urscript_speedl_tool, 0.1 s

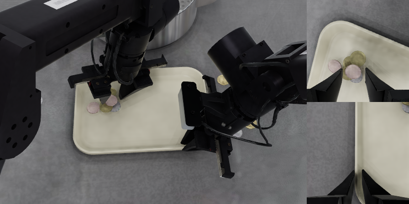R 58 599 305, -52 85 -3, -5 0 100, 10. L -73 600 400, -24 97 -2, 88 23 41, 33. Camera 620, 0 84 55, 100 0 0

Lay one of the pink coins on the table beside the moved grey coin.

speedl(in_tool([0.000, 0.000, 0.000, 0.00, 0.00, 0.00]), a=5) # right
rq_move(248) # right
speedl(in_tool([-0.002, -0.002, -0.004, 0.00, 0.00, 0.00]), a=5) # left
rq_move(210) # left
